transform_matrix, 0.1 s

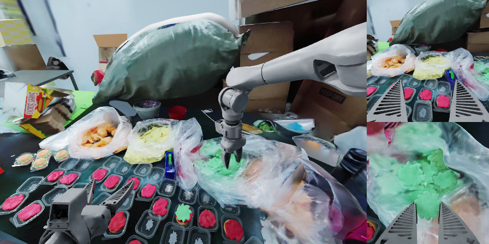R 531 -198 119, 2 -18 -98, 43 -89 17, 55. L 348 262 223, 94 0 -34, 0 -100 0, 119. Base. Camera 47 26 659, 84 1 -54, 1 -100 0
right matrix: 0.902 0.431 0.018 0.531 0.427 -0.886 -0.179 -0.198 -0.061 0.169 -0.984 0.119; gripper: 0.055
left matrix: 0.342 0.000 0.940 0.348 -0.004 -1.000 0.002 0.262 0.940 -0.005 -0.342 0.223; gripper: 0.119
base: 0.000 0.000 0.000

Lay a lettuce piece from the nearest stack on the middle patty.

right matrix: 0.890 0.456 0.017 0.509 0.452 -0.877 -0.164 -0.183 -0.060 0.154 -0.986 0.123; gripper: 0.052
left matrix: 0.343 0.000 0.939 0.348 -0.004 -1.000 0.002 0.262 0.939 -0.005 -0.343 0.222
